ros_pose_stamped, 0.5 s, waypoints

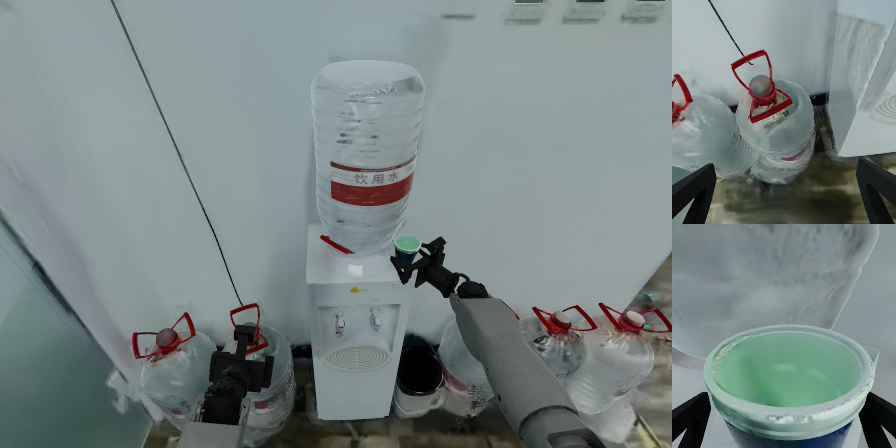R 845 -132 890, 79 61 0, 61 -79 -1, 89. L 595 279 779, 79 6 -61, -4 -99 -15, 89. Base. Camera 155 60 1521, 80 0 -61, 0 -100 -1
right_pose: {position: {x: 0.8448, y: -0.1320, z: 0.8898}, orientation: {x: -0.669, y: -0.225, z: -0.669, w: 0.233}}
right_gripper: {position: 0.0894}
left_pose: {position: {x: 0.5955, y: 0.2790, z: 0.7789}, orientation: {x: -0.895, y: 0.052, z: -0.439, w: 0.060}}
left_gripper: {position: 0.0891}
base: {forward: 0.0000, left: 0.0000, turn_left: 0.000}

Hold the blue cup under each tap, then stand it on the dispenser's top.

right_pose: {position: {x: 0.8478, y: -0.1318, z: 0.8893}, orientation: {x: -0.669, y: -0.226, z: -0.670, w: 0.230}}
right_gripper: {position: 0.0692}
base: {forward: -0.0002, left: 0.0000, turn_left: 0.000}
